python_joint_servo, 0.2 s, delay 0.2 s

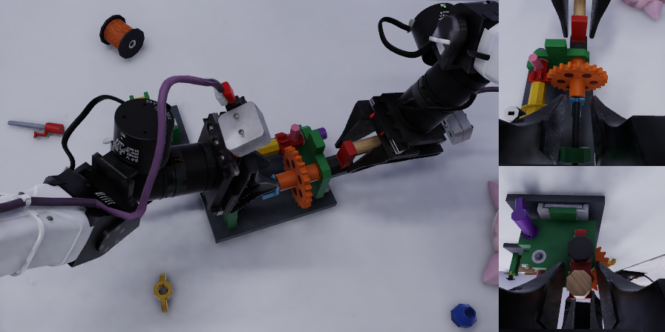R joints 7 112 88 -67 -20 79, 341 -166 109, -6 33 -94, -95 -31 -5, 34. L joints -39 97 45 34 32 8, 298 -43 134, 30 -92 -26, -95 -32 2, 26. Camera 3 12 706, 47 -5 -88, -1 -100 5
right.servo_j([0.130, 1.953, 1.532, -1.168, -0.349, 1.378])
right.gripper.move(0.034)
left.servo_j([-0.685, 1.694, 0.793, 0.586, 0.555, 0.143])
left.gripper.move(0.026)

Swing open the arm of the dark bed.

right.servo_j([0.093, 1.951, 1.688, -1.340, -0.348, 1.340])
left.servo_j([-0.517, 1.624, 0.983, 0.141, 0.650, 0.358])
